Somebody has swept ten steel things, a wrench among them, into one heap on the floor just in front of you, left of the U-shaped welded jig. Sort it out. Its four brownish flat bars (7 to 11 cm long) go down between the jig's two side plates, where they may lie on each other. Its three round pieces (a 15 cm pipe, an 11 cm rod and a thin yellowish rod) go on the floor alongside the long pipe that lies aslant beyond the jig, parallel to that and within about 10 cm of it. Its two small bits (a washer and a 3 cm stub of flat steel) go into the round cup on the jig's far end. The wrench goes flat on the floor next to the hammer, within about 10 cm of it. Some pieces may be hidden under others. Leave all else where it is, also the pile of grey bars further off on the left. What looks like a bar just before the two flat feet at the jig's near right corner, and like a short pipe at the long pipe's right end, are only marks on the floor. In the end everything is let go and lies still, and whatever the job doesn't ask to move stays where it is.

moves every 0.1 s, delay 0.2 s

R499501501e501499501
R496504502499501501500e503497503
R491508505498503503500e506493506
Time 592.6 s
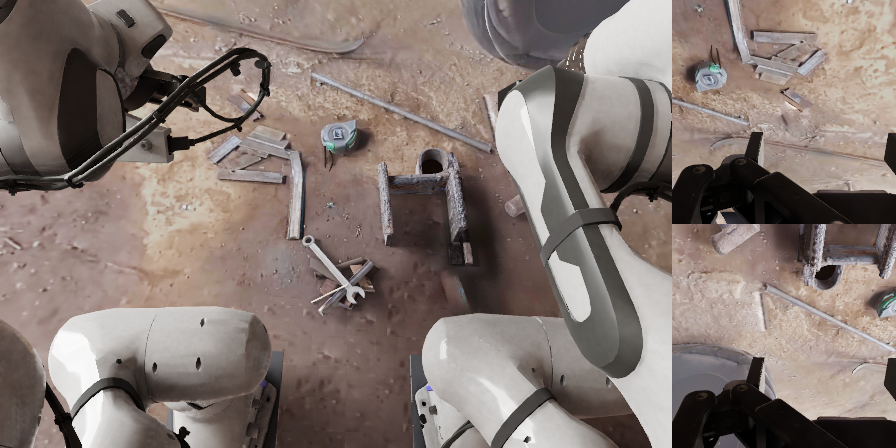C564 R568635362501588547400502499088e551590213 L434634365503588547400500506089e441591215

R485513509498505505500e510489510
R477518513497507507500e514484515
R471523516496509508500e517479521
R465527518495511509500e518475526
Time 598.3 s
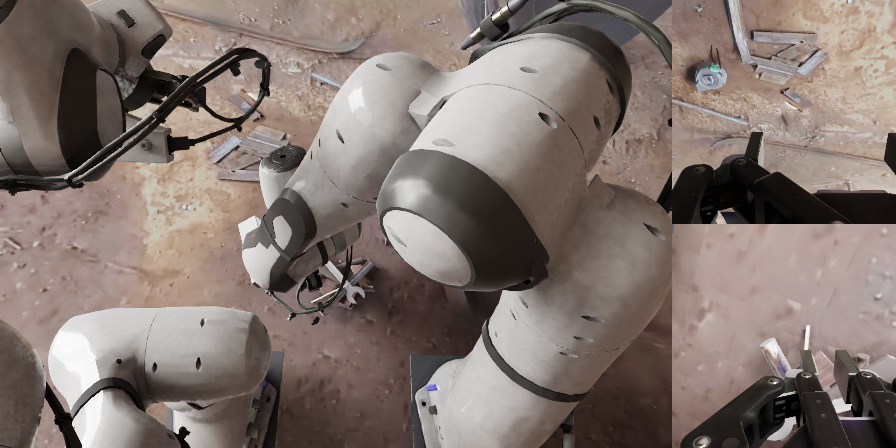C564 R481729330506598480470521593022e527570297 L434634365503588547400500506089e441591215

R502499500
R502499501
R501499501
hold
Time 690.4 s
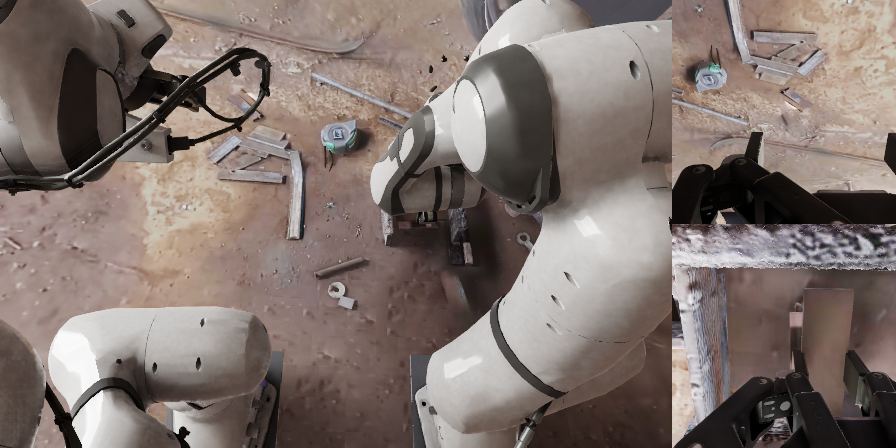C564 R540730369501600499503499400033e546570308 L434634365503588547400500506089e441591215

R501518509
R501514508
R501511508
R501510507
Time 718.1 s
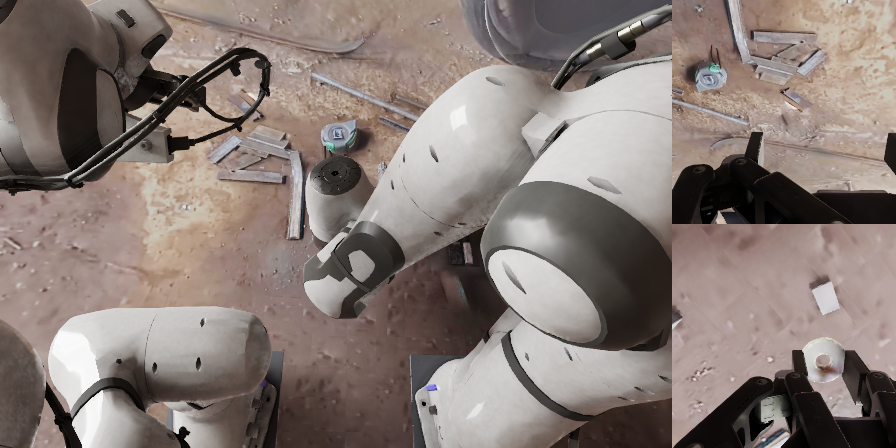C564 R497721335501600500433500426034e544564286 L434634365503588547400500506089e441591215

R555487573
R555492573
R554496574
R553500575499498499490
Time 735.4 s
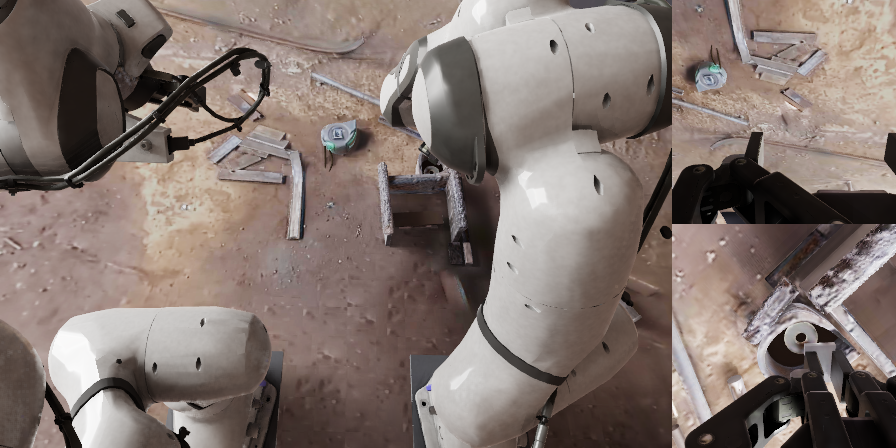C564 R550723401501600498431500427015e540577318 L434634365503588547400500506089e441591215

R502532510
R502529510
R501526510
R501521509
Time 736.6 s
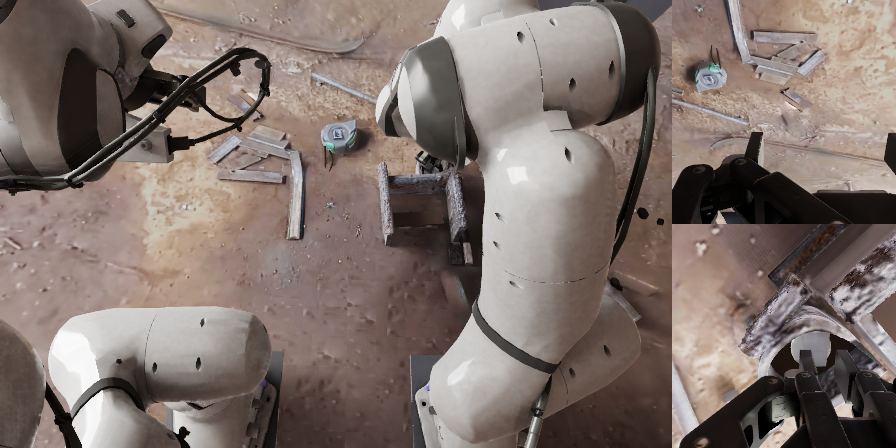C564 R550733403501600499432500427023e538582325 L434634365503588547400500506089e441591215

hold
R499498500
R499497499
R499497498
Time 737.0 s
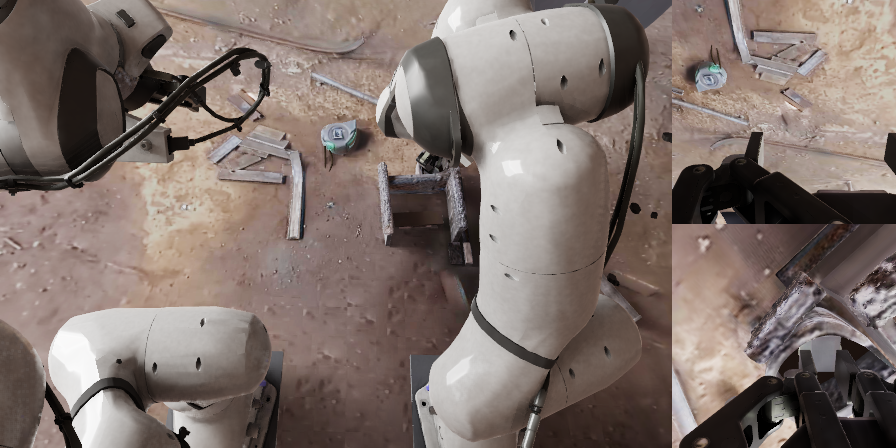C564 R550735404501600499432500426023e538584328 L434634365503588547400500506089e441591215

R499497498
R499497498
R499497498
R499497498
R499497498
R499498498
R499498497
R500499497
R500500496
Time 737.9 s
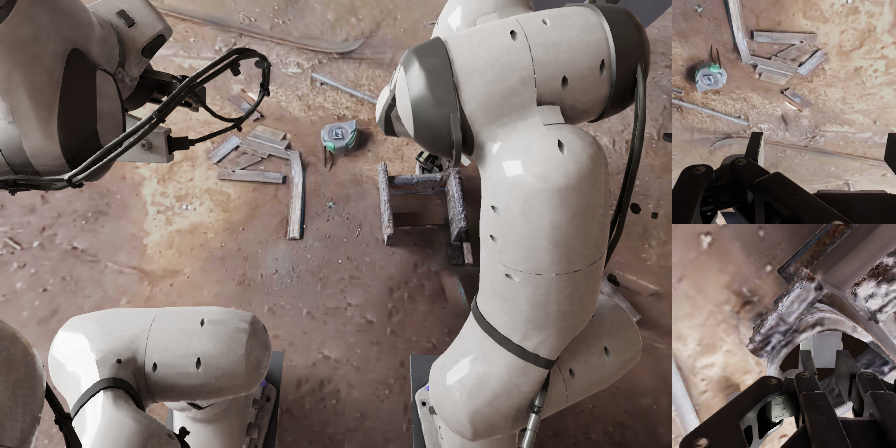C564 R550735404500600500432500426023e538584328 L434634365503588547400500506089e441591215

R500500497
R500500498
hold
hold
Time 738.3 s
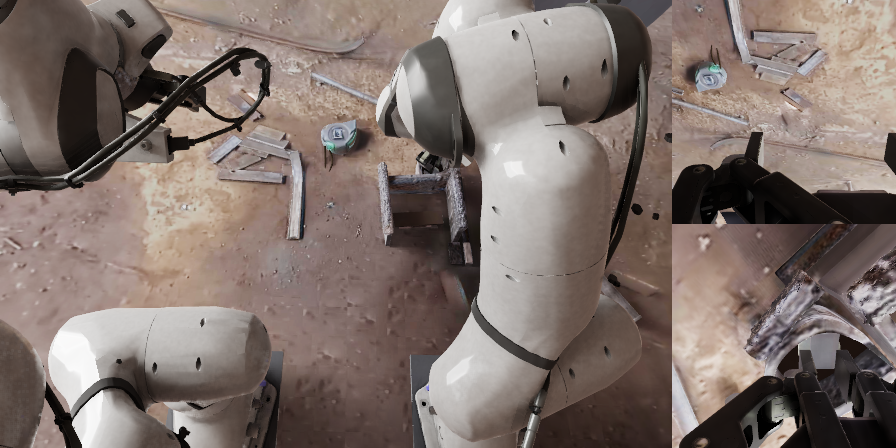C564 R550735404500600500432500426023e538584327 L434634365503588547400500506089e441591215

hold
R500495500
R500490500
R500484499
R500479498
R501467498
R502456497
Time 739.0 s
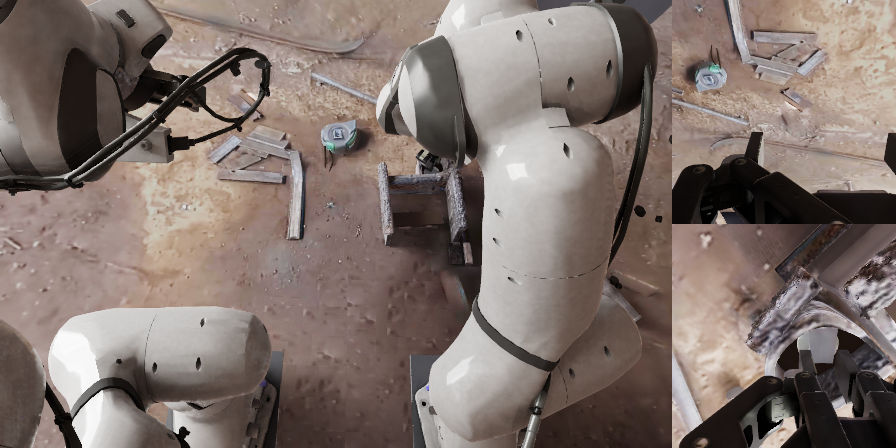C564 R550732404499600500432500427023e538583326 L434634365503588547400500506089e441591215

R502441497499500498540
R502430496499501498540
R502438495500501499540
R502451494500501499540
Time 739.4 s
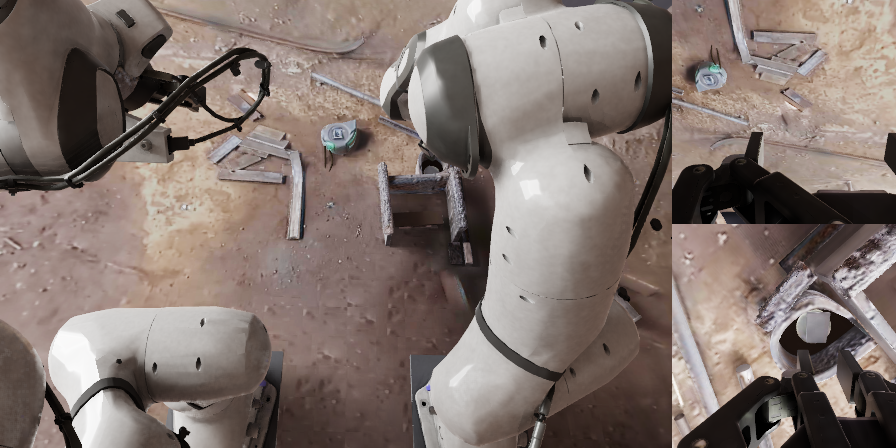C564 R550720405499600500433500426031e540577319 L434634365503588547400500506089e441591215

R503472493499502498540
R504489494499502497535
R504499496499501497527
R504502498499501497517
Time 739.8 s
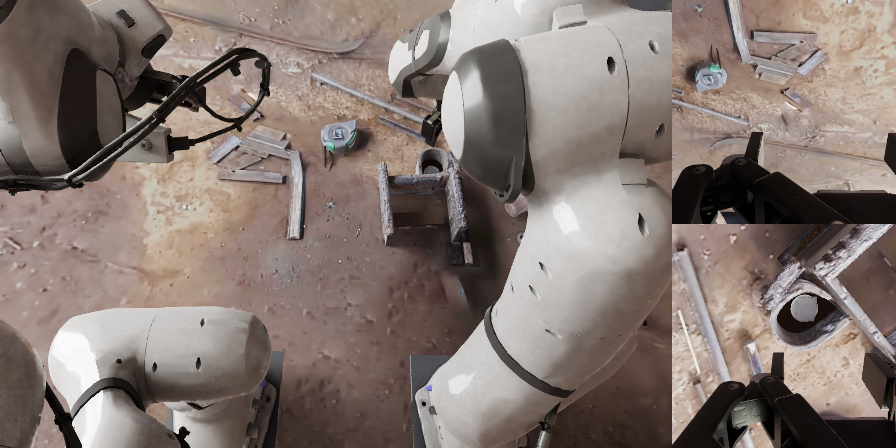C564 R549705404498600501433499426067e545571309 L434634365503588547400500506089e441591215

R505502500499501497509
R505501502499501497500
R504501502500501497500
R503501502
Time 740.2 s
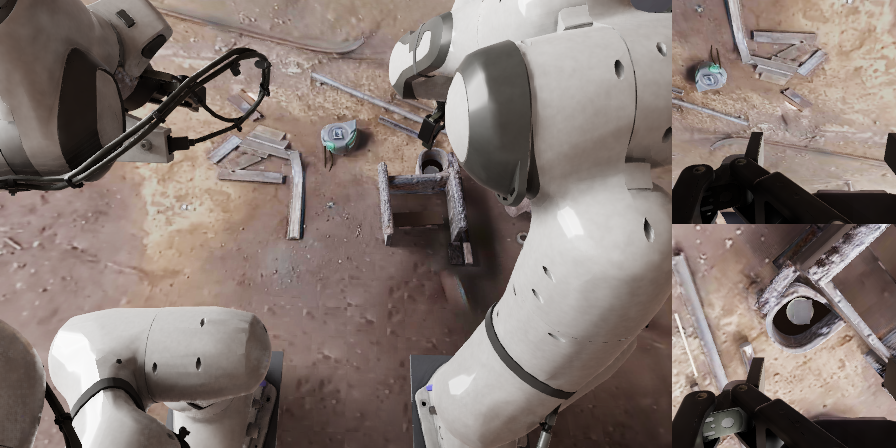C564 R549705403498600500433499426089e545570308 L434634365503588547400500506089e441591215

R502501502
R501501502
R501501502
R501501502
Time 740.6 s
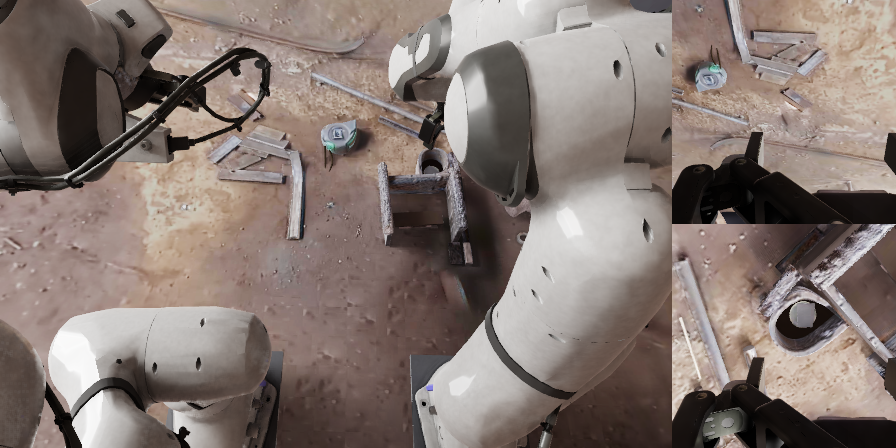C564 R550705403500600500432500427089e545570308 L434634365503588547400500506089e441591215

R501501502
R500501502
R500500503
R500500503
R500500502
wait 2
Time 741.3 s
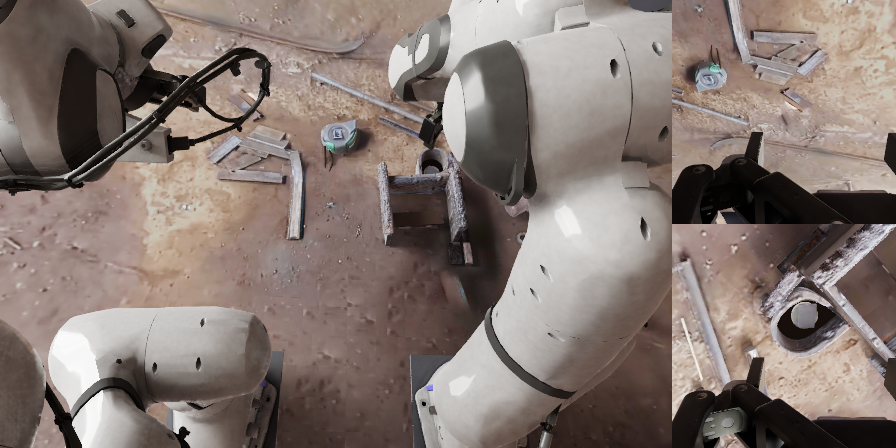C564 R550705404500600500432500427088e545570308 L434634365503588547400500506089e441591215

hold
hold
hold
hold
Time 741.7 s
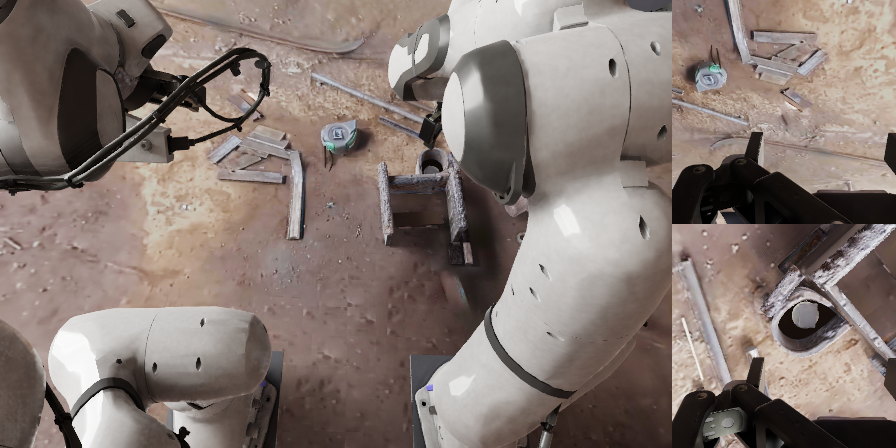C564 R550705404500600500432500427088e545570308 L434634365503588547400500506089e441591215

hold
hold
hold
hold
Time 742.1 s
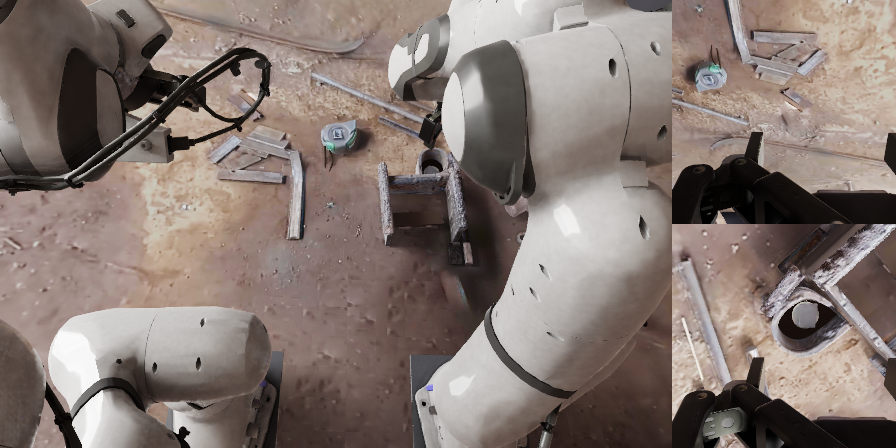C564 R550705404500600500432500427088e545570308 L434634365503588547400500506089e441591215

hold
hold
hold
hold
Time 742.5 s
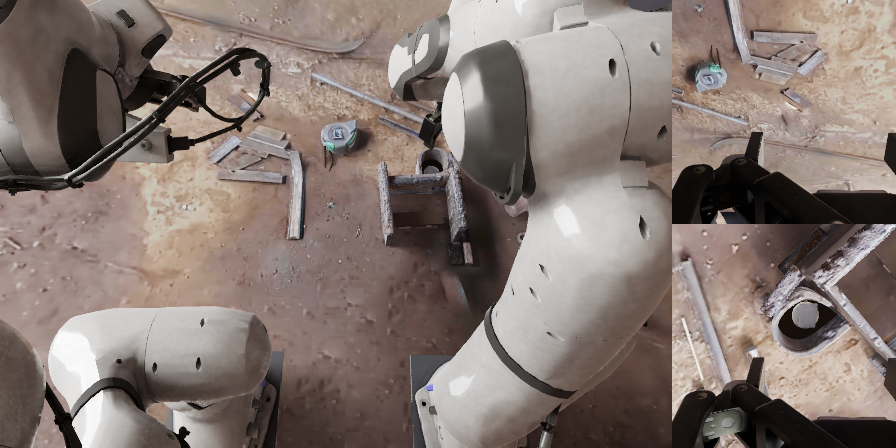C564 R550705404500600500432500427088e545570308 L434634365503588547400500506089e441591215

done
